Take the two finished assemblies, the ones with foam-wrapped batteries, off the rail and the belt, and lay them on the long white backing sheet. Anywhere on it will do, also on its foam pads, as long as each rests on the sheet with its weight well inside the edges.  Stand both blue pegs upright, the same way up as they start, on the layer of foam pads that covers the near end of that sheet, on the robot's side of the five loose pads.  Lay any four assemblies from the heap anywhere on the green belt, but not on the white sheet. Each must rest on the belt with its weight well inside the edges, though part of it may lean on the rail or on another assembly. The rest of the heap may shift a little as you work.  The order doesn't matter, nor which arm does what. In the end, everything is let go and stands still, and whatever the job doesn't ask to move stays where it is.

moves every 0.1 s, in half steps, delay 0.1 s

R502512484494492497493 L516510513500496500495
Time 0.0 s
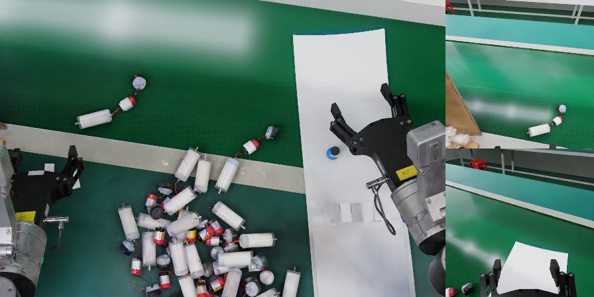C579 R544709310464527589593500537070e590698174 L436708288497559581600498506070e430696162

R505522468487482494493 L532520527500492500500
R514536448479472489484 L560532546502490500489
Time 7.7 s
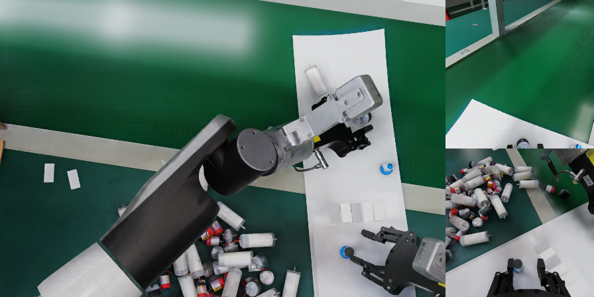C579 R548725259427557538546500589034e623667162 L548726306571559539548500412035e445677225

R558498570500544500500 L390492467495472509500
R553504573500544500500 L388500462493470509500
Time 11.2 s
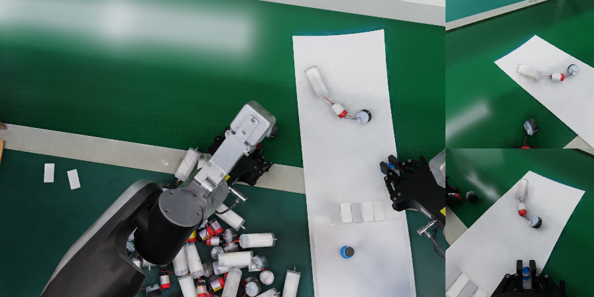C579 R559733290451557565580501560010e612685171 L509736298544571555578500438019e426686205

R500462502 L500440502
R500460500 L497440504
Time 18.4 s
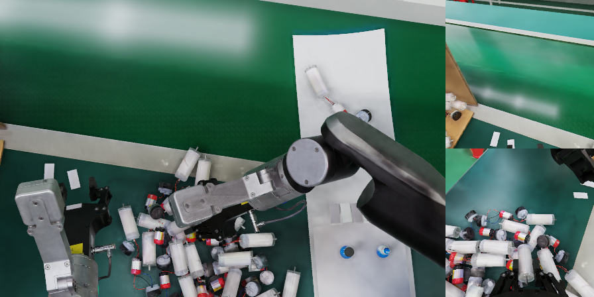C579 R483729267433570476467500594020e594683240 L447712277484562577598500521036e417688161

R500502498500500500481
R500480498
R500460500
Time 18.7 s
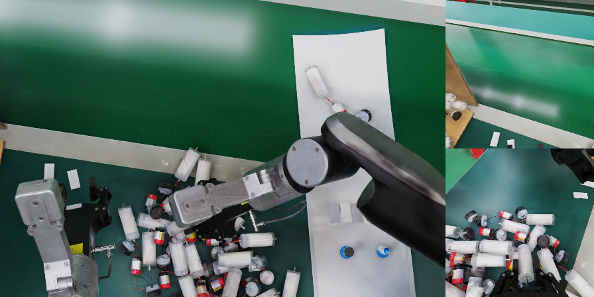C579 R483729266433570476467500594020e594682240 L447712277484562577598500521036e417688161

R499442504e511474522
R501438506e512470524
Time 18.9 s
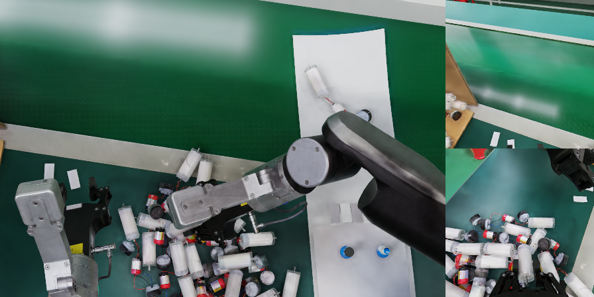C579 R483724266433570476467501594020e595681241 L447712277484562577598500521036e417688161

R503464507
R502488502
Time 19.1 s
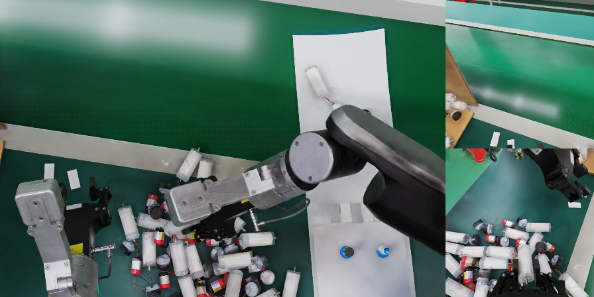C579 R483719266433570476467500594020e596679243 L447712277484562577598500521036e417688161

hold
hold
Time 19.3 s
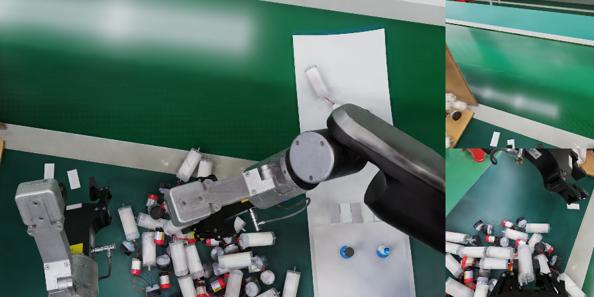C579 R483718267433570476467500594020e596678244 L447712277484562577598500521036e417688161

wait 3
R503500523500510500490
R505502545500520500490
R508506578500532500490
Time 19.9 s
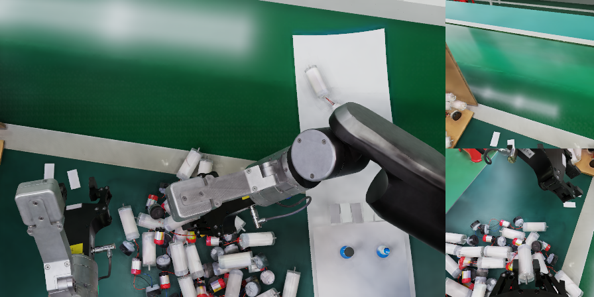C579 R483718269432570480471500596020e596678243 L447712277484562577598500521036e417688161

R511508599500542500490
R510508607500546500490
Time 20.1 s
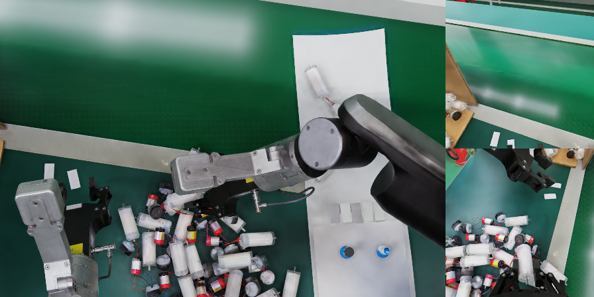C579 R484719279430571489484500599020e596679243 L447712277484562577598500521036e417688161

R508508604498546502490
R508508604498546502490
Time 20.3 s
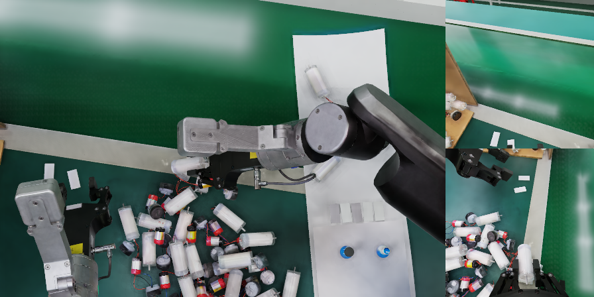C579 R485720290430571501501500600020e595681242 L447712277484562577598500521036e417688161

R508508604500546502490
R504514594500540502490
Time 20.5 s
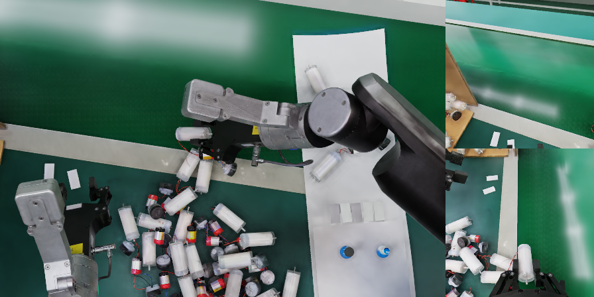C579 R487721302431571514519499598020e592682241 L447712277484562577598500521036e417688161

R503522583498536502490
R500536551498522500490
